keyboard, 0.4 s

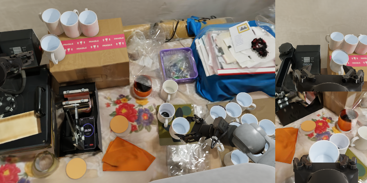R 182 943 270, -60 73 32, 48 1 88, 78. L -397 624 432, -9 64 76, 99 0 12, 88. Camera 1087, 0 91 42, 100 0 0

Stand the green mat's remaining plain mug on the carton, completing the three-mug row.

R> a1 r18 x18
